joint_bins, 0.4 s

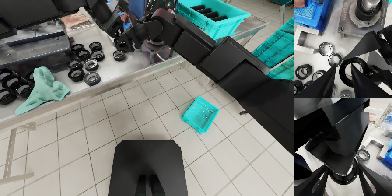R joints -63 12 60 -80 -64 16 48, 620 129 113, 24 83 -50, 96 -28 -1, 67. L joints 88 -41 -87 92 88 4 -67, 642 143 120, 30 -31 -90, -73 -69 -1, 37. Torso joints 100. Base. Camera 219 27 343, 49 -1 -87, 1 -100 2

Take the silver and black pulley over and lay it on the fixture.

128 128 128 128 128 128 128 141 127 128 128 128 128 128 128 13 128 128 128 128
